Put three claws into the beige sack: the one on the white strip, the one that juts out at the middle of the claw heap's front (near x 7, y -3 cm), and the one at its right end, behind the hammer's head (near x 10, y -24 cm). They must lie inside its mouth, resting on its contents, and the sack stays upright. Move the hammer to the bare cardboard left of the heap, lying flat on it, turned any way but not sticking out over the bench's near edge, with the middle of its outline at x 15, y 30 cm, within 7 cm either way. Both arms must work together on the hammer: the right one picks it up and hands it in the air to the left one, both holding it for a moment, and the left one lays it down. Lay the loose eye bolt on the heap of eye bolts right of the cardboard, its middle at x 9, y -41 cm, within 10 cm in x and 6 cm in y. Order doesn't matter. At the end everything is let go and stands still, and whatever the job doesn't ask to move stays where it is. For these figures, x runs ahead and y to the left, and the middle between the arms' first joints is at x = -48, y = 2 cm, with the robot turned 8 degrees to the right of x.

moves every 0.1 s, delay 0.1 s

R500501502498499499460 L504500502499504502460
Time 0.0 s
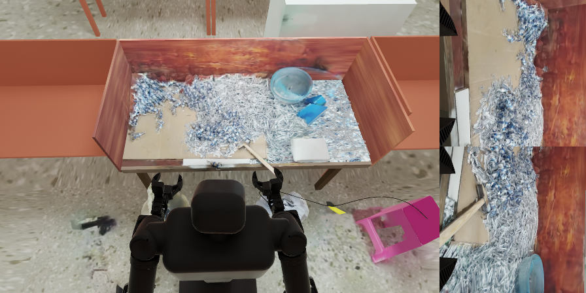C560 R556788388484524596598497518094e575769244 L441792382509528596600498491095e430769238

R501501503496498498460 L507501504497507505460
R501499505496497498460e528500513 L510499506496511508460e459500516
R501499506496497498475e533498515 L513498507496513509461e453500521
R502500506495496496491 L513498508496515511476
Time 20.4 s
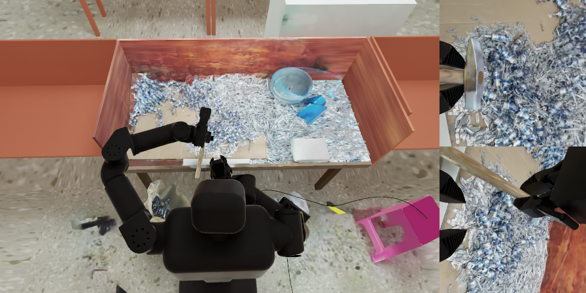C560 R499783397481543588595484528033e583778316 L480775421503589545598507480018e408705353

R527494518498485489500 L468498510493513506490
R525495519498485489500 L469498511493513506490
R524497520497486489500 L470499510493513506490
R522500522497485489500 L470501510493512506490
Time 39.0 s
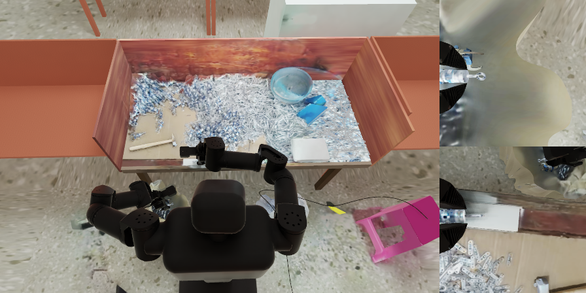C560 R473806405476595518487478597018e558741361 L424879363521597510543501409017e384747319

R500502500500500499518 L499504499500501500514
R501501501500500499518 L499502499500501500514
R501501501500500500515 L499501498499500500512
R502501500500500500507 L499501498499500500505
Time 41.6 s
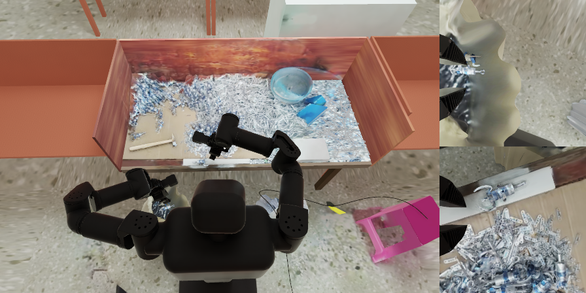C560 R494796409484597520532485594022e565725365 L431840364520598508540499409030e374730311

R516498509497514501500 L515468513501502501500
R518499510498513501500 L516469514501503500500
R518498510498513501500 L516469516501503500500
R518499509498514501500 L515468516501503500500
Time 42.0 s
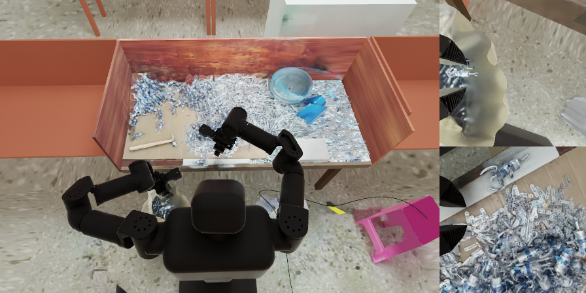C560 R500795413488597520549488587022e567724365 L436829367520598507538499407030e375727315

R517500509498513500500e507491500 L517469517502503500500
R517501508497513500500e508486501 L515470516502503500500
R521499512499514499500 L517469517501503500500
R521499511499514500500 L515470516501503500500e508498516
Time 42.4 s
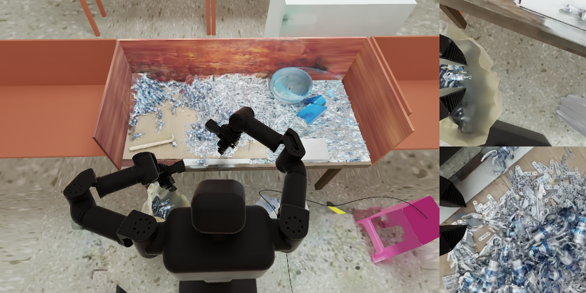C560 R507795415490598518564492576022e569722365 L442818372520598507534500406030e377725321

R520500510498514500500 L516470518501503501500e509497517
R520500510498515500500e508486500 L517470517501503501500
R518499509498513500500e508484500 L516474516501503500500
R524498512498514499500 L514477519501503500500
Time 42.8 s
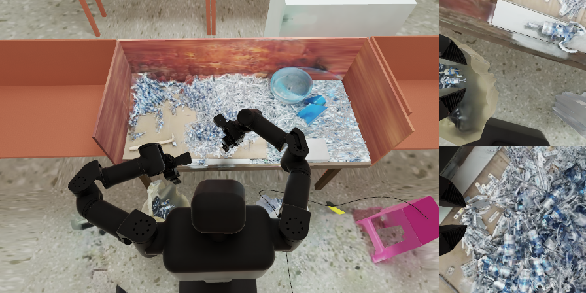C560 R514795419493598517578495562022e573720365 L449807378519598505530500405030e381723329

R525499513498518500500 L517477522501503500500
R529500515498520500500 L519481526502504501500
R528500513497519500500 L518488526501504501500
R527500513497520500500 L518494525500504501500
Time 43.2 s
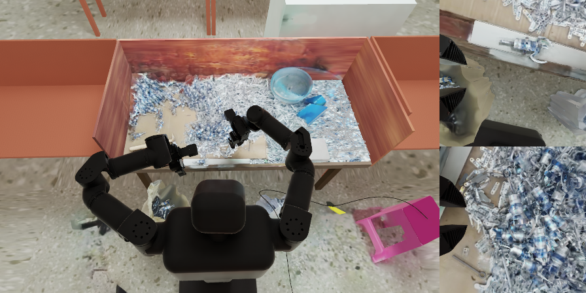C560 R524795423496599514591498541022e577718364 L456799386519598505525500403030e387720337

R527501513497520500500 L517497526500503501500e521487522
R526505512497520500500 L517499525501503501500e521488520
R524508511497518500500 L513500523501503501500
R516507506498511499500 L508500514
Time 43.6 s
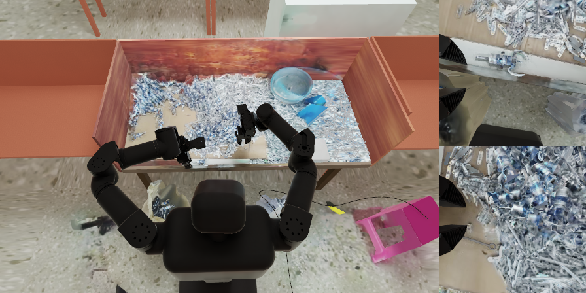C560 R534796428499599510599499514022e579719363 L464798396518598504519500402030e395716345

R512507505498510499500 L506501512500502501500
R509508504498510500500 L506501511
R511509504499509500500 L506501510501502501500
R509507503499507500500 L504501509
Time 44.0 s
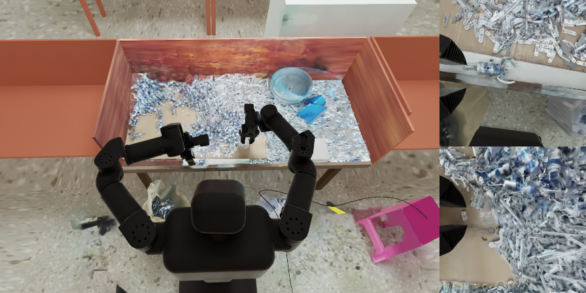C560 R539799430501600508600499499022e579720363 L467799400517598503517500401030e400715349

R506504502499505500500 L503500505
R504503502499504500500 L502501504
R504504502499504500500 L502502505500501500500
R506505502499505500500 L503503505
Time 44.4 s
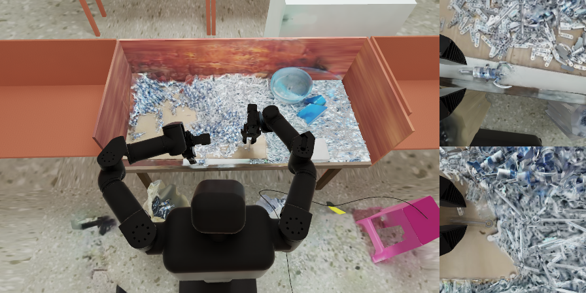C560 R541800431501600507600499492022e579721363 L468800402517599503516500401030e402715350

R506505502499506500500 L502503504500501500500
R505504502499505500500 L502502504
R503502501 L501501502
hold
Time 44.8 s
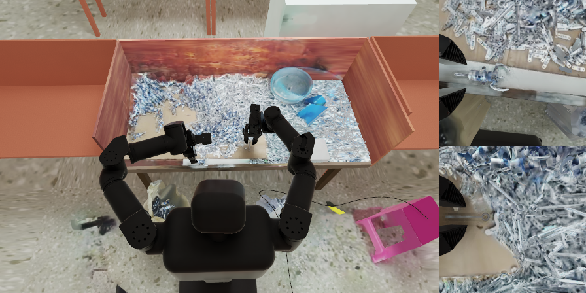C560 R544802432501600505599500486022e579722363 L469801403517598503514500401030e403716351

hold
hold
R499503500 L500503501500501500500
R500506500 L501506501500502500500
R500507501500499500500 L501507500
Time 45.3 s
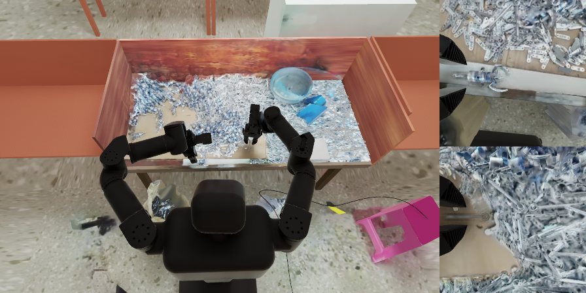C560 R543803432501600505599499485022e578723363 L469801404517598503513500401030e403716351

R501507501 L501507500500502500500
R500506501 L501507501
R501506501 L501507500500502500500
R500507500 L501507501
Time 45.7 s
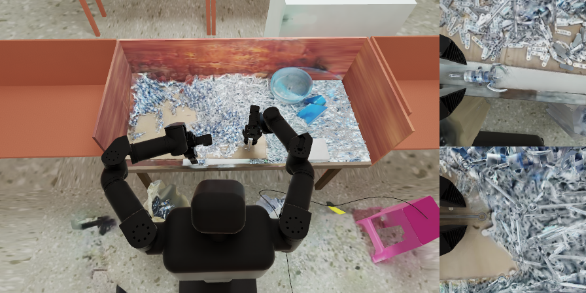C560 R543805432501600505599499486022e577724363 L470804404517598502511500401030e404717351

R500507500 L501507501
R500507500 L501507500
R500506500 L501507500
R501507500 L500508501
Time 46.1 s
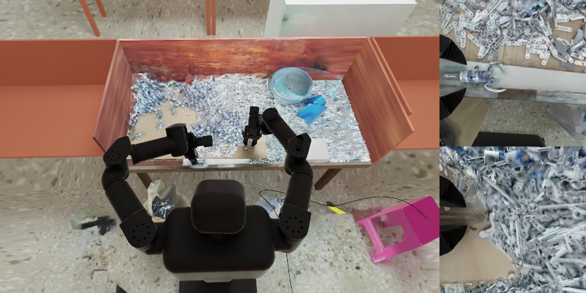C560 R543808432501600505599499486022e576725363 L470807404517598502510500400030e405718351

R500507500 L501507501
R500505500 L501507501
R500504500 L501507501
R500503500 L500507501
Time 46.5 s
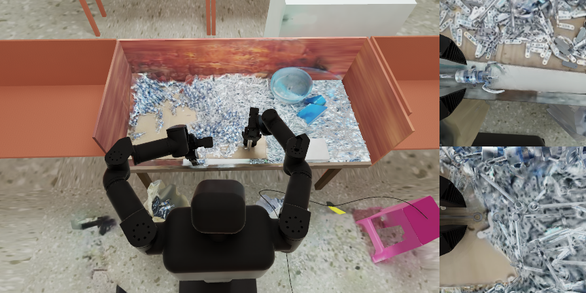C560 R543810432501600505599499486022e575725363 L471809404517598502510500400030e405720352

R500503500 L500504500
R500503500
R500500500
hold
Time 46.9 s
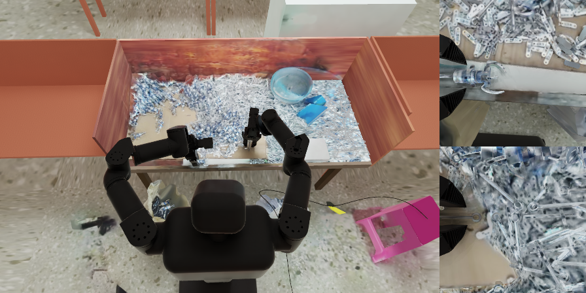C560 R543811432501600505599500486022e574726363 L471811404517598502510500401030e405720352

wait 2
L500499500
R500499500
R500499500500500500478 L500499500500500500470
R500499501500500500478 L500499500500500500470
R501500501500500500486 L500499500500500500480
L500499500500500500484
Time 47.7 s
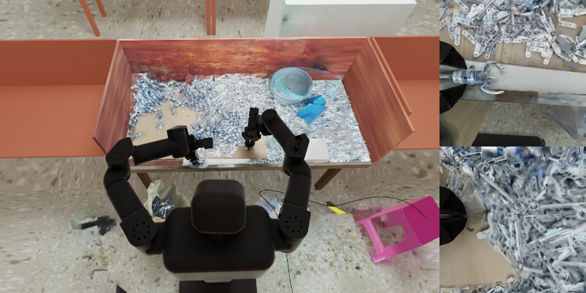C560 R543810432501600505599499486003e574725363 L471811404517598502510500400018e405720352

L500499500500500500484
L500499500500500500484
R500488500 L500487500
R500475500 L500475500
R499467502 L501468502
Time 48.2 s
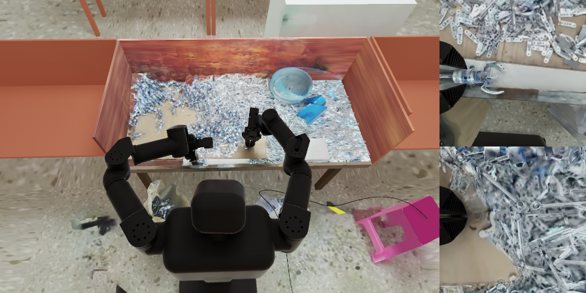C560 R544808431502600504599499486003e575725363 L471808403517599501510500400018e405719352

R498467503 L501468502
R498480503 L501481502
R499492503 L501493502
R499497501
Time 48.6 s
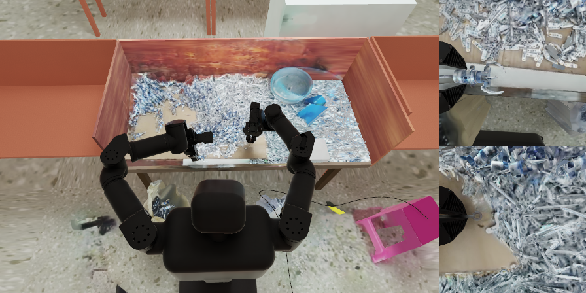C560 R544799432502600505599499486003e578721363 L471798404517598502510501400018e404714351

R499498500
R499498500
R499498501
R499498501
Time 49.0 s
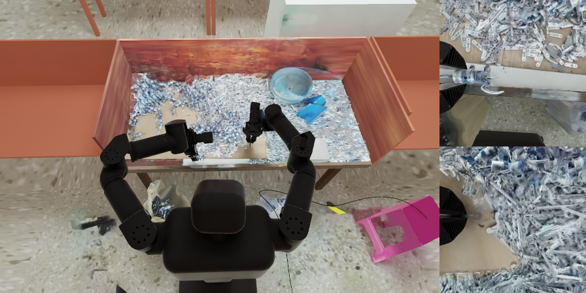C560 R544799432502600505599499487003e578721363 L471798404517598502510500400018e404714351

R499498501
R499498501
R498498501
R498498501
R498498501
R499498501
R499498500
R499498500
R499498501
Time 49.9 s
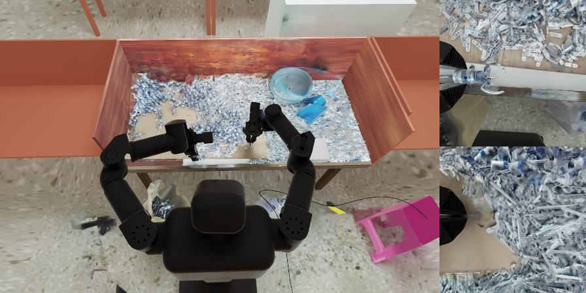C560 R544799432502600505599499487003e578721363 L471798404517598502510500400018e404714351

R499498501
R499498501
R498498501
R498498501
R498498501
R499498501
R499498501
R499498501
R499498500
R498498500
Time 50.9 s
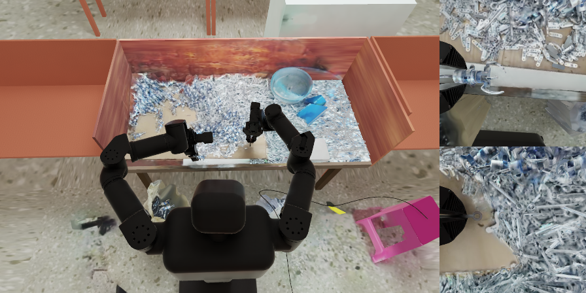C560 R544799432502600505599499486003e578721363 L471798404517598502510500400018e404714351

R498498501
R499498501
R499498501
R508498503501500501498 L496501493500499500490
R517498504502500500498 L491502487499498500490
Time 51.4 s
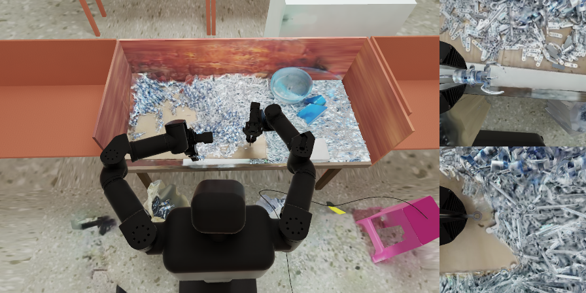C560 R544799432502600505599499487003e579721363 L470798403517598502510500401018e403714351

R528498507503501500498 L487503481499498500490
R530497508504500501498 L484503477500497500490
R533497509504500500498 L483504473499497499490
R533497508503500500498 L482504472499497499490
